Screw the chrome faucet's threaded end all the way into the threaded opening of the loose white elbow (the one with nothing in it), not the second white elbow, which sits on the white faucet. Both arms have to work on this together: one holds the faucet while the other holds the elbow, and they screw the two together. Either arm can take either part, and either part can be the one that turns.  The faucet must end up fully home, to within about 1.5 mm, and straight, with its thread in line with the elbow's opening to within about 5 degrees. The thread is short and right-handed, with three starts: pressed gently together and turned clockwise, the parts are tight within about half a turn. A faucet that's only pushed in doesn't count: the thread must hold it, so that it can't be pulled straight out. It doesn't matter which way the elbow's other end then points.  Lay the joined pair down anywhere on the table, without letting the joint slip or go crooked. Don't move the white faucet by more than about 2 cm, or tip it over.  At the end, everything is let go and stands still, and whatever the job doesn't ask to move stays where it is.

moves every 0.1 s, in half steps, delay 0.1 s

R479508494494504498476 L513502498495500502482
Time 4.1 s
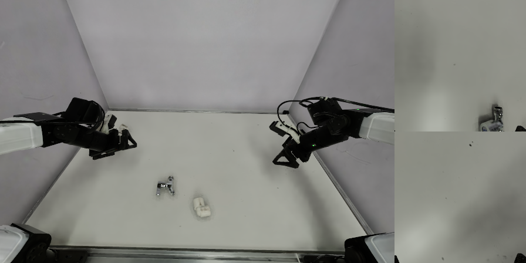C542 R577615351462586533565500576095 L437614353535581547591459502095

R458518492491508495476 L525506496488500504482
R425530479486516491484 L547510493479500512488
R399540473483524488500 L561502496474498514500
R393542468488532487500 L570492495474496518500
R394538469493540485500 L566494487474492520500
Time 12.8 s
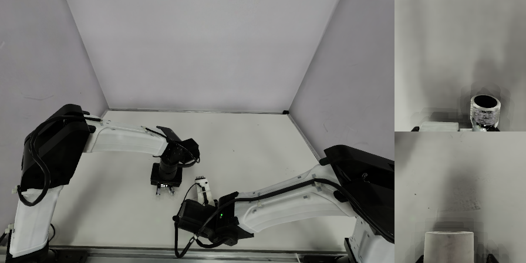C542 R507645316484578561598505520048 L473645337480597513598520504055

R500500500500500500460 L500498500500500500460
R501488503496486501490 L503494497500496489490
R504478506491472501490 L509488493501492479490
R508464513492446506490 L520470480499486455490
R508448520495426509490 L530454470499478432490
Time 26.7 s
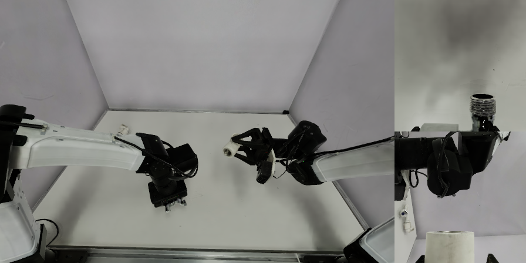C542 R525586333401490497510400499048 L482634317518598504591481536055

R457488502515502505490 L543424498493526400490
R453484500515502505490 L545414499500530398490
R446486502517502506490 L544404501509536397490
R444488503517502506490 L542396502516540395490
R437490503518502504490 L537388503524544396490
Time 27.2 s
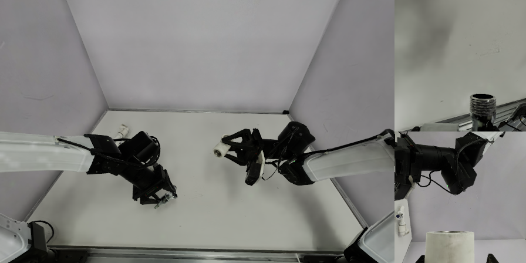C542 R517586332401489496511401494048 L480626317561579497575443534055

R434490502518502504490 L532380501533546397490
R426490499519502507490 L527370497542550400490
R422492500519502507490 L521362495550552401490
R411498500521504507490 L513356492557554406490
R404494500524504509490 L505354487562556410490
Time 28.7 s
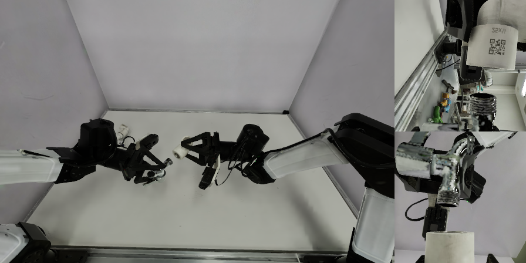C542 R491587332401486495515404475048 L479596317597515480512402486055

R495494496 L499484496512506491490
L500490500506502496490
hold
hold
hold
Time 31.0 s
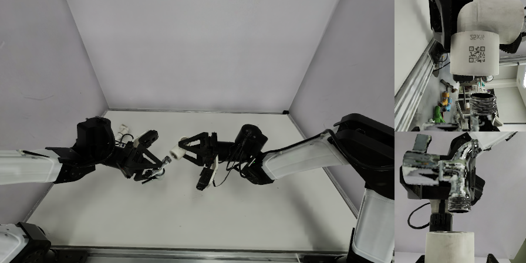C542 R489587330401485494516405475048 L479594318597512479507402480055

R496502494 L509512512
R497502497 L509508512
R497502497 L509504512
R497504497 L508502513
R496504494 L507500517
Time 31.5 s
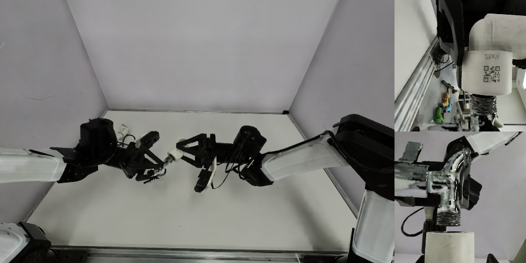C542 R488587329401485494516405475048 L479596319597512479508402481055

R496504494 L506496519
R498504495 L507494522
R499504497 L507492517
R500506494 L507492515
R499506491 L506494513
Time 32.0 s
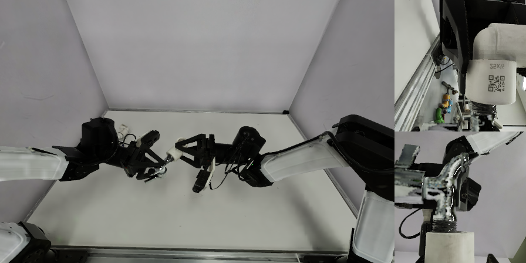C542 R488587329401484496516405474048 L479596320597512480508402482055

R499506491 L507494511
R500506489 L507496511
R500504489 L507496511
R501504492 L505498510
R501502492 L504500508
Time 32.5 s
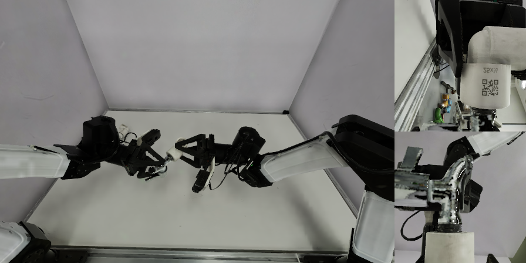C542 R487587329401484497516405474048 L480595321597511478507402481055

R503502492 L501502504
R502502494
R502502494
R502502494
R502502494
R502502494
R503502497
R503502497
R501502496
R501502496
R501502496
R501502496
R501502496
R501502496
hold
R500500494 L502500501
R498502493 L506500502
R499502491 L508500503
R497502490 L511500504
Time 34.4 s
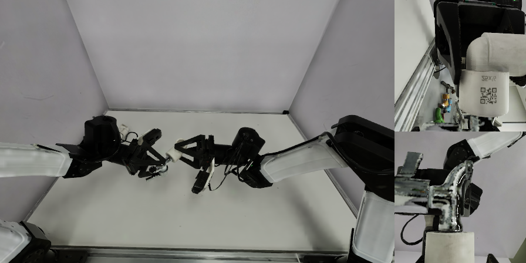C542 R487587328401485496516405474048 L480596321597511477507402481055

R496500492499498497490 L509498503504498501490
R494496492496498494490 L509496505507496505490
R494496494487500483490 L504494506517494517490
R494496494477502470490 L502492507525492530490
R495492496471504462490 L498488506533492537490
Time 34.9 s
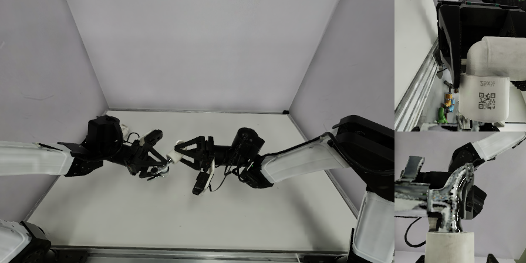C542 R488588328401490497510403479048 L481597321596517478512403478055

R493496495467504456490 L494490506540490544490
R488508498462504450490 L488502504538488550490
R486520497459504447490 L484512503537488551490
R487520493457504447490 L485512499538490554490
R491516490459504447490 L486506497539492550490
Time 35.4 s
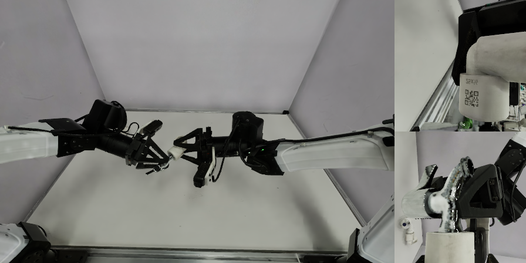C542 R488587330401514501486401498048 L480595324589544490537416460055

R494508487467504456490 L489498494534494542490
R495500485472504465490 L492494493527496531490
R497500484480504474490 L493494491518498521490
R498498487484504479490 L496494492514498515490
R498496489490502486490 L496492494509498512490
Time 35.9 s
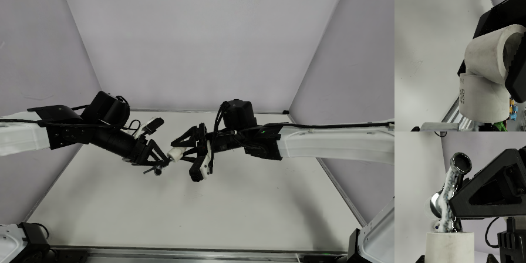C542 R487589330405531499469406512048 L479595323580561499552431449055

R498494489491502488490 L496492494507498509490
R497494490494502492490 L496492494506498506490
R498496489495502490490 L498494495505498504490
R498496489494502492490 L498494495505498504490
R499494491498500495490 L498492495
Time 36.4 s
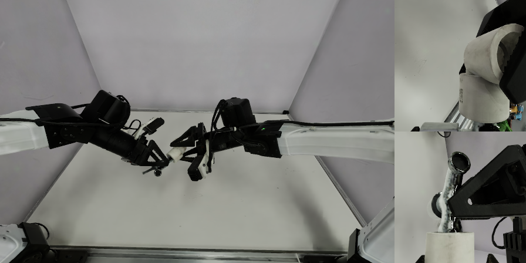C542 R486589330406534499466407515048 L479595323578563500553433448055

R500496494 L501494498
hold
L502500505
L501502504
L501502504
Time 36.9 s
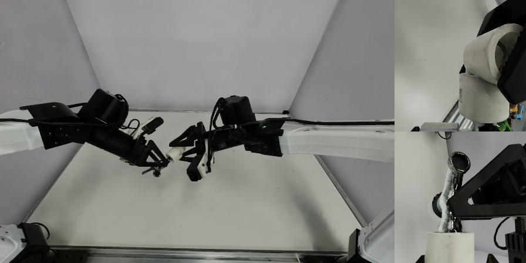C542 R486588329406535499465407514048 L479594322578563501554434447055

R502504501 L501502504
L501502504
L501502504
L501502504
L501502504
R503502503 L499502502
R504502506 L498504499500500500490
R504502506499500502523 L498504499
R504502506499500502523 L498504499
R504502506499500502522 L498504499
R504496514 L503496484493508491490
R505494523507506505500 L508492477491512488490
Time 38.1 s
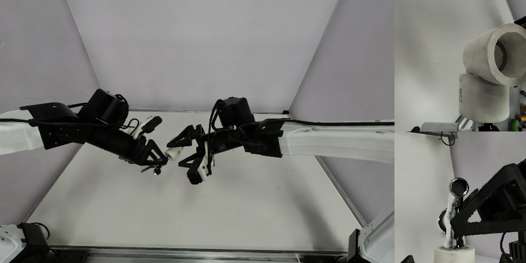C542 R486589326407537495463409516070 L477596325574567508560440448055

R505494523507506505500 L509492476490512488490
R503494520507504505500 L509492476490512488490
R519484517507504505500 L508492477491510490490
R539476516505504504500 L507494481493510491490
R570464512 L507516487501508498490
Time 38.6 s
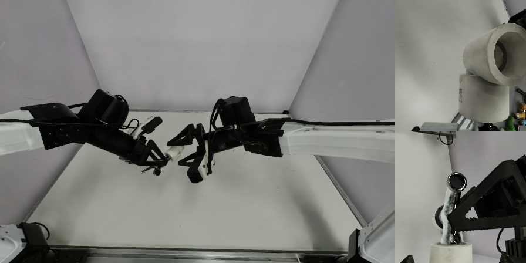C542 R488587328406535497465408516070 L478595324576565504557436448055

R590456503 L508540496508506507490
R599460495498498495500 L507578505520504520490
R600472489494496492500 L510604514532506529490
R579496486491494488500 L508628518540506536490
R560514485490494486500 L504638525545506541490
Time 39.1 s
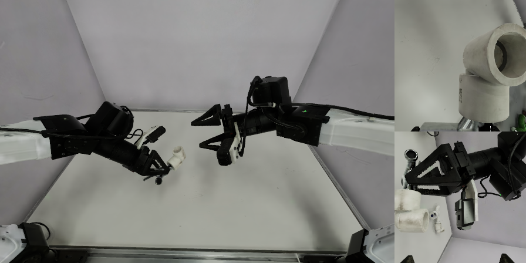C542 R503572330405530502471405512070 L478606323572569505559442443055

R535530485490494486500 L498634529553506542490
R517536487490494488500 L499626533557506542490
R510532491491494490500 L497624533562508541490
R506528494493496491500 L494622534563508544490
R506526496494498492500 L494594534555506537490
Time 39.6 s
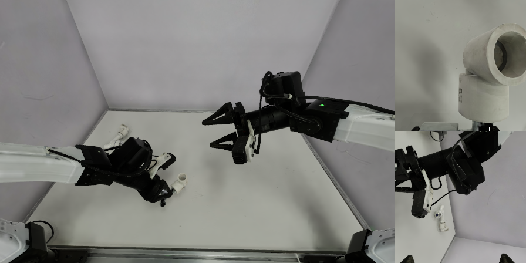C542 R509572329405533499468406514070 L477636322552583519564476427055

R505526498494498494500 L496564535547504528490
R503522499496498494500 L500526536539502516490
R503518499495498496500 L501510532530500511490
R500516500 L498506523522498510490
R500514500 L495510513516498510490
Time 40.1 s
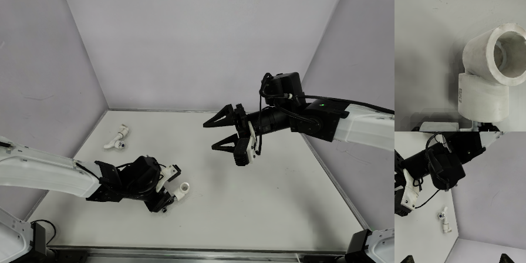C542 R509573328406534498466407515070 L478643325547583531563493423055

R499512502 L492510510511498510523
R499512502 L492510506511498510523
R497508503 L492512506509498512521
R497504501 L487516502508498513500
L483518500505498515500
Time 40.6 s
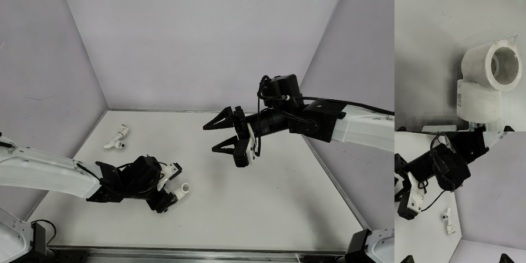C542 R509575329407536497464408516070 L479642326547581534563496422076

R500496500 L483516500502498513500
R500496500 L485514499500498511500
R500496500 L480496491497500508500
R500496500 L476478483
R500496500 L470434472
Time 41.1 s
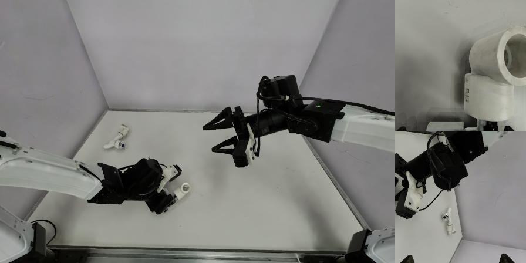C542 R509575329407536497464408516070 L476644326541584535564501423076

R500496500 L463390466
R500496500 L462378463
R500496500 L462386465
R500496500 L475430476
R500496500 L481468483494498504500
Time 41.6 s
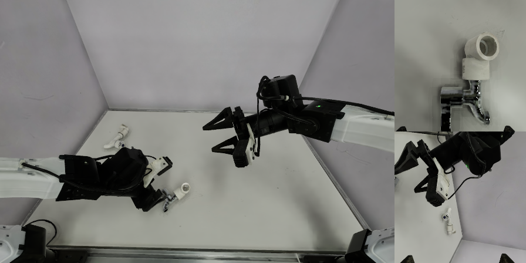C542 R509575329407536497464408516070 L471625321544582537563501422076

R500496500 L490490488494498504500
L496490492
L503486499
R500496500 L506482500500498494500
L508480503500498494500
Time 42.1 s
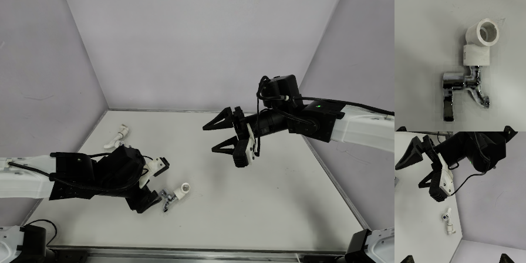C542 R509575329407536497464408516070 L468626319540585535563502422076

R500496500 L510480501500498494500
L508482503500498494500
L506490500
hold
hold
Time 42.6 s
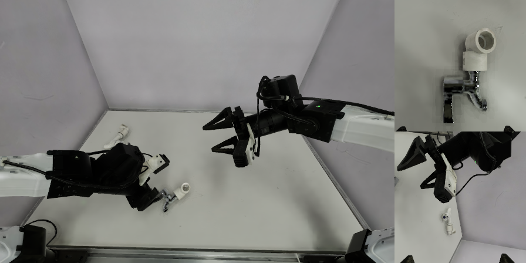C542 R509575329407536497464408516070 L469623320542583536564501423076

hold
hold
hold
hold
hold
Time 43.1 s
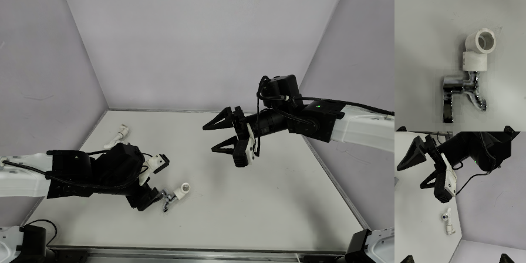C542 R509575329407535497465408516070 L469623320542583536564501423076

hold
hold
hold
hold
hold
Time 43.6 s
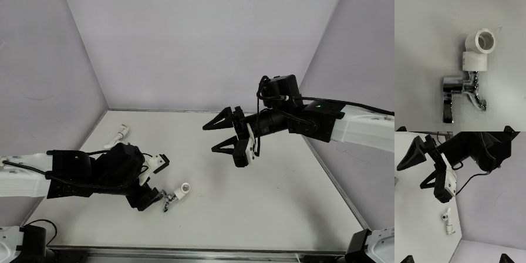C542 R509575329407535497465408516070 L469623320542583536564501423076

hold
hold
hold
hold
hold
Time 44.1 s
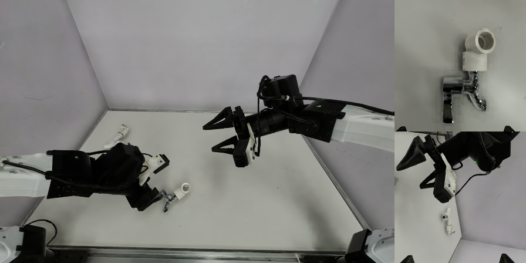C542 R509575329406535497465408516070 L469623320542583536564501423076

done
